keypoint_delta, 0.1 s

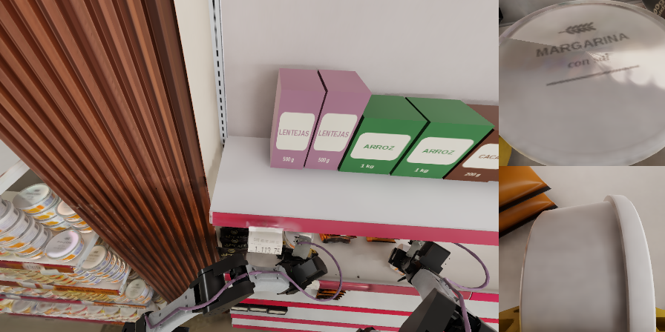R 596 777 296, 44 75 49, 80 -8 -60, 48. L 216 830 365, 21 48 85, 97 3 -25, 94. Camera 852, 2 71 71, 100 -3 0

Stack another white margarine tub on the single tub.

R500500500534497475466504526 L500500502507501497499502502
